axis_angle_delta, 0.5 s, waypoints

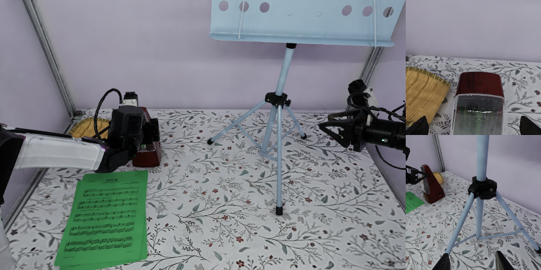R 359 -290 265, 66 70 -27, 72 -69 -1, 45. L 477 219 167, 95 8 -31, 9 -100 0, 87. Camera -165 8 671, 76 2 -65, 2 -100 -1

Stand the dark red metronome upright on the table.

right gripper: 4.5
left position: 2.2 -0.5 -0.5; rotation: 0.41 0.18 -0.89 1.9; gripper: 8.7
